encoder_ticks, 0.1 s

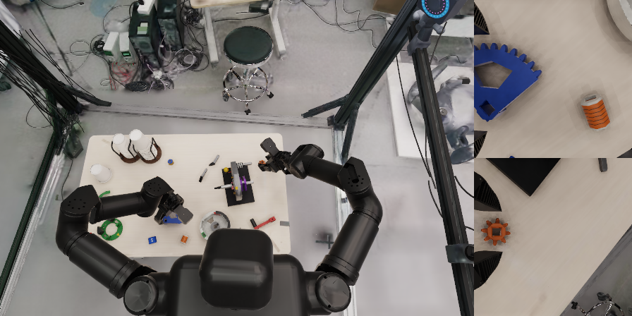R joints 91 -145 -57 -82 -91 23 1, 539 -130 27, 34 37 -86, 73 -69 -1, 45. L joints 84 121 42 -116 -8 19 -59, 292 306 3, -17 15 -97, -73 64 22, 94. Camera 48 -5 1288, 38 0 -93, 0 -100 -1
3089,404,1399,1114,1011,2312,2054,45,3003,3428,2528,731,1956,2259,1372,94

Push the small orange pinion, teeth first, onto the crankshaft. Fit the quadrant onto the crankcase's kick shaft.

3101,391,1398,1131,1014,2304,2057,45,3017,3435,2528,743,1959,2261,1385,94
